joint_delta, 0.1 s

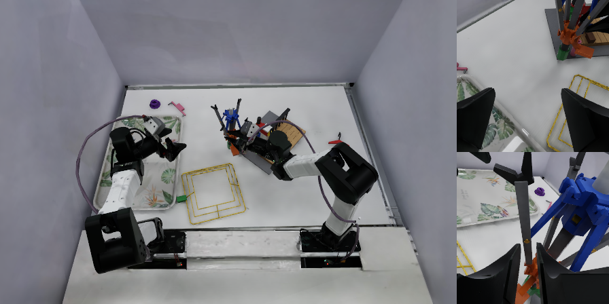R joints 38 103 43 65 -25 -16, 344 49 185, 45 89 6, 84 -45 30, 19. L joints 13 65 33 14 59 16, 325 238 201, 67 -72 -16, -73 -68 1, 82. Camera -173 54 959, 50 0 -87, -1 -100 0

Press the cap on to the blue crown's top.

R488460469491487501499 L506562561509462495497
